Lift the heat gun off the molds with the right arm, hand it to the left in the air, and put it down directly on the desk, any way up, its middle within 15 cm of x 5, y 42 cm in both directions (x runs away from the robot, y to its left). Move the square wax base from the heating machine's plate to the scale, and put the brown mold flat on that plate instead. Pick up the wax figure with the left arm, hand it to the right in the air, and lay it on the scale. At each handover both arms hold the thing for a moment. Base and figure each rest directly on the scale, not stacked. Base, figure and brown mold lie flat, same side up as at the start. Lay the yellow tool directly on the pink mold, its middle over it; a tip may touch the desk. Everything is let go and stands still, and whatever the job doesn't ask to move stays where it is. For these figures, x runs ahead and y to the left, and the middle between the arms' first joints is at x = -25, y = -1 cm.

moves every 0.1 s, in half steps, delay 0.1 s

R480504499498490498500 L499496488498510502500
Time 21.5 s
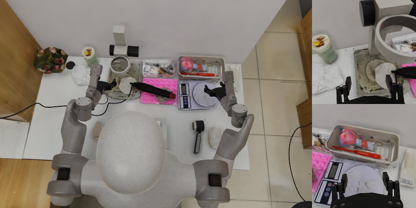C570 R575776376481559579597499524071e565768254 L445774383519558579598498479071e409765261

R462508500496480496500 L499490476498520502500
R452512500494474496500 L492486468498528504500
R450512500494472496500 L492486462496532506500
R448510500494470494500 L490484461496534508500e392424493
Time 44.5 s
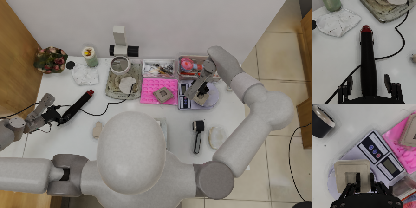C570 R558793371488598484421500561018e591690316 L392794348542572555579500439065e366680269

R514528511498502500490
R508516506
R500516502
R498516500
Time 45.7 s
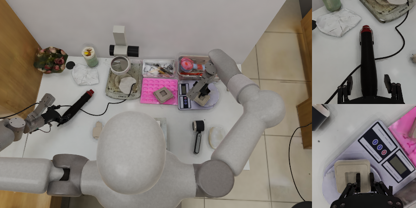C570 R560802373487598484421500562019e589695319 L392794348542572555579500439065e366680269

R498502500500498500514
hold
Re504508496
Re506508496
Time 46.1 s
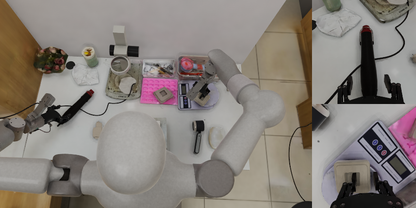C570 R560802373488598484421500561034e589696319 L392794348542572555579500439065e366680269

hold
hold
hold
hold
hold
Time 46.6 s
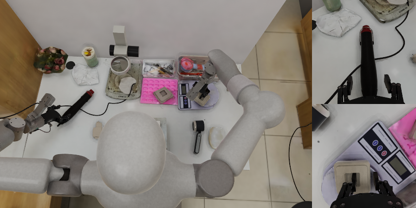C570 R560802373487598484421500561034e589696319 L392794348542572555579500439065e366680269

hold
hold
R502482500 L519500485502492498500
R502464500 L537502470506482496500
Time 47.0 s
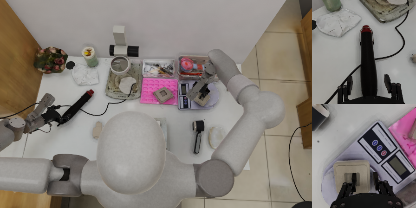C570 R560801373488598483421501561034e590695318 L393794348541571557581501441065e367679269

R486450503502504502500 L550504452504478496500
R472448503502506502500 L557506445504476496500
R472456503502506500500 L548506452504482496500
R458480502502510500500 L550508450502482494500
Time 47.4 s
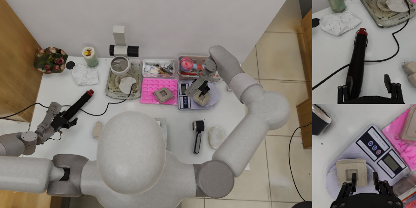C570 R557792373487598484423500564034e590692317 L402794339533567567589501455065e367677270

R440498499500514500500 L552508450504478496500
R438504497500510500500 L554508450504480494500
R436508497500510500513 L554510450504478494500
R432512497500514500513 L556512449504476496500
